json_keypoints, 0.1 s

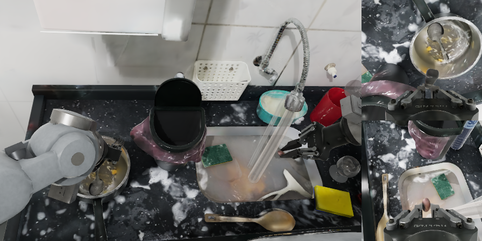R 346 -197 201, 16 43 -89, 97 -23 7, 15. L 377 232 181, 45 -20 -87, 38 93 -1, 11. Camera 22 191 853, 54 -17 -83, -9 -99 14
{"right": {"points": [327.1, -248.4, 308.1, 329.1, -193.2, 200.1, 363.5, -201.2, 202.5]}, "left": {"points": [322.6, 255.6, 285.4, 382.8, 246.4, 180.8, 371.0, 217.5, 181.2]}}

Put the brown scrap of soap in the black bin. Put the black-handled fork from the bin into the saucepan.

{"right": {"points": [328.7, -215.2, 312.6, 331.5, -160.0, 205.2, 359.0, -163.5, 207.7]}, "left": {"points": [320.5, 268.1, 250.8, 378.9, 255.5, 146.1, 369.9, 233.5, 146.4]}}
